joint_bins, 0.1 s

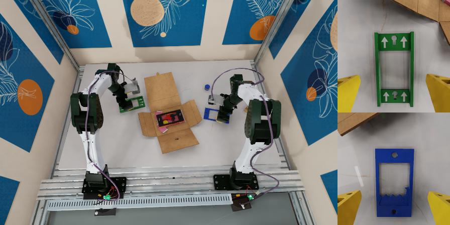R joints -3 107 74 -52 -20 -79, 357 -272 53, 9 33 -94, 97 -25 0, 92. L joints -4 125 101 -58 19 69, 446 218 56, 10 -33 -94, -96 -27 -1, 92. Camera -170 -9 956, 50 1 -86, -2 -100 -2

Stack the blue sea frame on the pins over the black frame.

129 129 123 134 128 128 250 128 128 128 128 128 128 255
